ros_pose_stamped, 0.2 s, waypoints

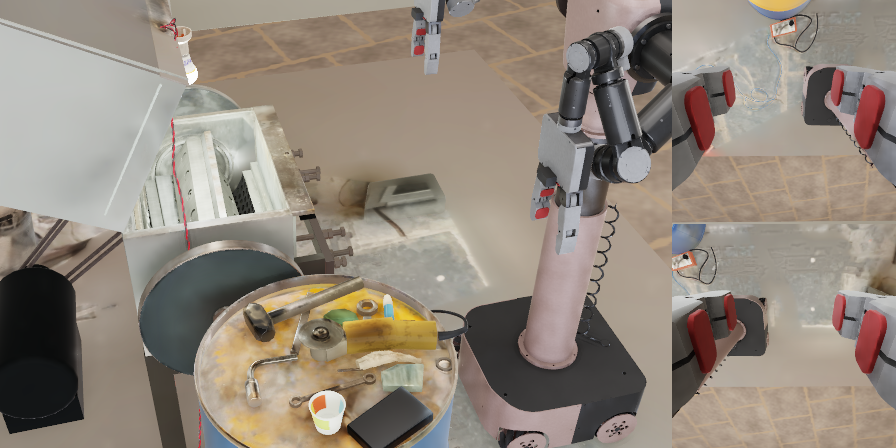R 344 -419 246, 2 2 -100, -3 -100 -2, 106. L 334 428 253, -2 1 -100, -1 -100 -1, 106. Base. Head 0 39. Camera 1126 1707 1378, -19 -77 -61, -97 24 0
right_pose: {position: {x: 0.3443, y: -0.4194, z: 0.2462}, orientation: {x: -1.000, y: 0.014, z: -0.012, w: 0.009}}
right_gripper: {position: 0.1060}
left_pose: {position: {x: 0.3345, y: 0.4278, z: 0.2533}, orientation: {x: -1.000, y: 0.007, z: 0.012, w: 0.006}}
left_gripper: {position: 0.1057}
base: {forward: 0.0000, left: 0.0000, turn_left: 0.000}
head: {pan: 0.000, tilt: 0.685}

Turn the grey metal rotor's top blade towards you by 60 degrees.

right_pose: {position: {x: 0.3443, y: -0.4193, z: 0.2461}, orientation: {x: -1.000, y: 0.014, z: -0.012, w: 0.009}}
left_pose: {position: {x: 0.3345, y: 0.4277, z: 0.2533}, orientation: {x: -1.000, y: 0.008, z: 0.011, w: 0.006}}
left_gripper: {position: 0.1060}
base: {forward: 0.0096, left: -0.0017, turn_left: -0.007}
